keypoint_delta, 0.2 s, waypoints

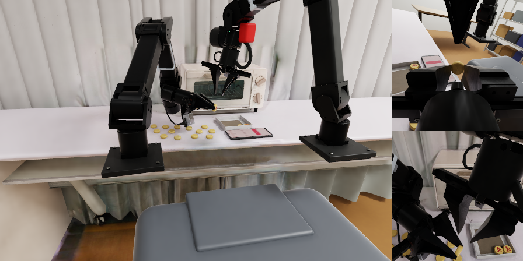R 80 190 768, -25 96 -16, -90 -17 39, 23. L 59 243 765, 90 17 -39, -35 -23 -91, 25. Camera 352, 0 40 92, 100 0 0

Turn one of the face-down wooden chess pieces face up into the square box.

R500500500496500501505501498 L500499499504502512496498492
